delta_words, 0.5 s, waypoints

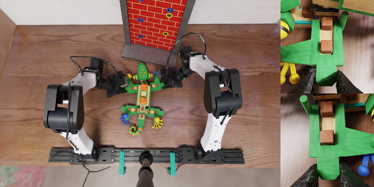R 115 842 350, -61 78 -14, -15 7 99, 22. L -89 834 324, 71 70 6, 13 -4 -99, 21. Camera 873, -1 94 34, 100 1 0

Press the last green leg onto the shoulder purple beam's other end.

R left 6 down 1 near 5 tipaway 1 cw 5 close 11 L left 5 down 2 away 12 tipaway 1 cw 5 close 10
